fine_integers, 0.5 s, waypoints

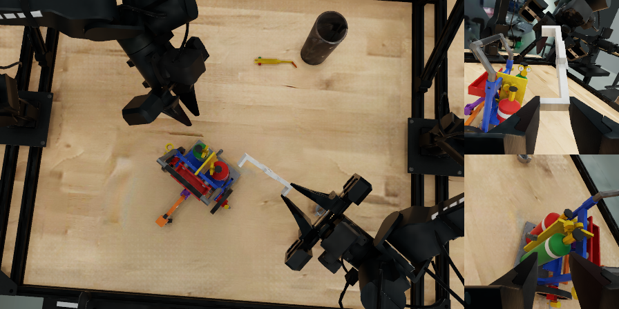R 12 -65 178, 59 49 -64, 81 -38 45, 24. L 138 120 193, -58 -81 -4, -79 56 25, 21. Camera 148 21 756, -12 -1 -99, -7 100 0
1190,-6540,17771,-22283,-17352,-13189,2370,13769,12033,19312,9249,-13541,5353,2113

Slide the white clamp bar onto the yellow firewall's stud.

-1789,-5715,14848,-22018,-15779,-12981,2356,6389,6750,8378,9605,-18552,5717,0
